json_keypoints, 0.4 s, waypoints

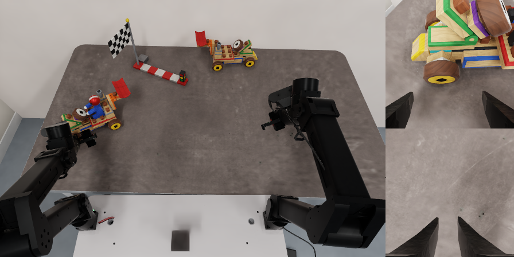R 293 -329 185, 50 -1 -86, 31 -93 19, 19. L 265 393 69, 62 31 -72, 45 -89 0, 70. Camera -142 -32 836, 52 -1 -86, 0 -100 1
{"right": {"points": [233.3, -327.7, 288.3, 287.5, -311.0, 180.8, 299.5, -347.2, 188.2]}, "left": {"points": [190.8, 356.1, 156.1, 285.4, 352.5, 69.5, 245.0, 433.2, 69.1]}}

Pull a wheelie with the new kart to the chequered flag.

{"right": {"points": [201.4, -336.4, 285.1, 251.1, -313.8, 176.5, 259.5, -351.4, 179.4]}, "left": {"points": [193.2, 359.7, 148.3, 289.6, 361.0, 63.7, 245.9, 440.2, 63.6]}}
